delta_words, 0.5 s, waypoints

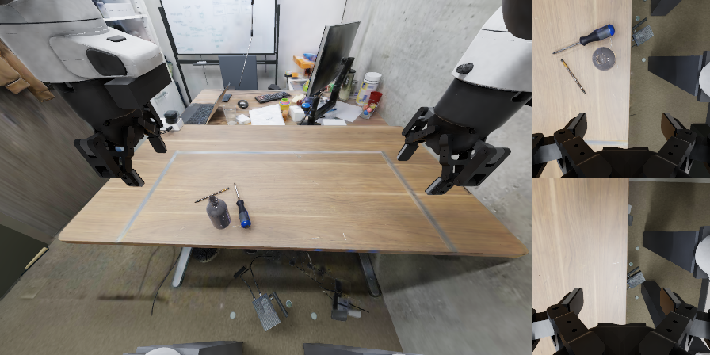R 281 229 225, -1 100 -4, -2 -4 -100, 85. L -223 215 238, -1 100 0, -2 0 -100, 85. Camera 532, -1 73 69, 100 1 0

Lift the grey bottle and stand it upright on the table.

L right 28 down 44 away 23 cw 3
